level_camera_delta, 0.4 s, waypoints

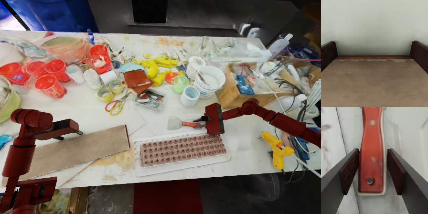R 270 721 254, -49 87 5, 10 0 99, 34. L -449 724 169, -1 100 2, 96 0 30, 94. Camera 739, 6 89 45, 100 -7 0

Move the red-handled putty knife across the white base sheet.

R500500500500500500466 L503502468500503500501
